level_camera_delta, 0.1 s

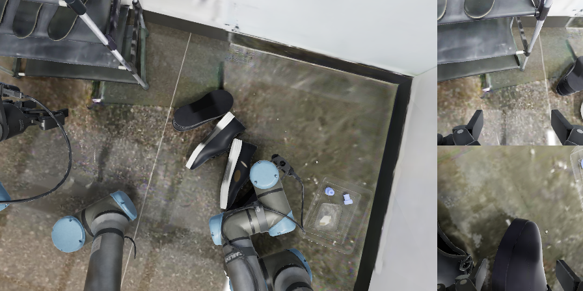R 184 972 -58, 23 96 -16, 65 -28 -70, 87. L -442 657 166, 15 88 44, 96 -3 -27, 88. Camera 1079, 0 100 10, 100 0 0

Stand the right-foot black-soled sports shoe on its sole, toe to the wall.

R502510499500500500500
